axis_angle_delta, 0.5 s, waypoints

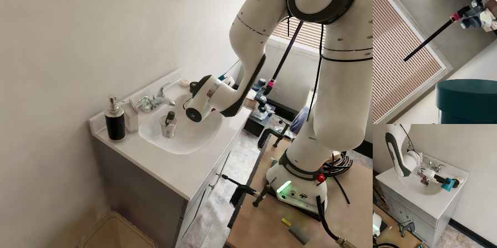R 428 -254 162, 8 -100 -4, 63 8 -77, 61. Camera 177 622 642, 31 -68 -66, -85 -51 13

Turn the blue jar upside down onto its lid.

position: 0.4 -0.2 -4.7; rotation: 0.06 -1.00 -0.03 48.3; gripper: 2.0
